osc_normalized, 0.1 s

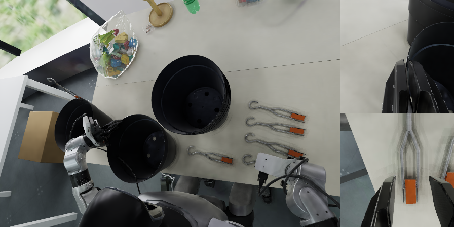R 156 -246 38, 5 16 -99, 98 -19 2, 35. L 244 282 176, 65 -66 -37, -65 -74 19, 3. Camera 155 -204 718, 20 46 -87, 13 -89 -44

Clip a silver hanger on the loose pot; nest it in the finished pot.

[0.002, -0.002, 0.001, -0.007, 0.002, -0.003, 0.18, 0.000, 0.000, 0.000, 0.000, 0.000, 0.000, 1.00]
